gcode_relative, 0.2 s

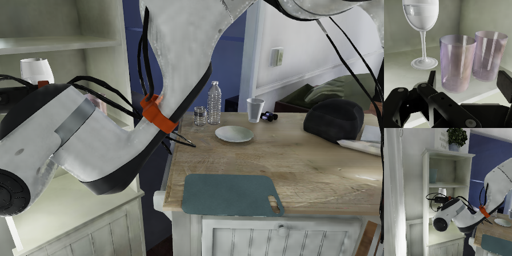R 697 263 264, 83 -54 -13, -55 -84 1, 79. Camera 87 479 496, 61 -68 -40, -74 -67 0

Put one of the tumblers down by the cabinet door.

G91 G1 X17.6 Y-9.4 Z-2.8 A-0.2 B-0.2 C-0.8 S79.2
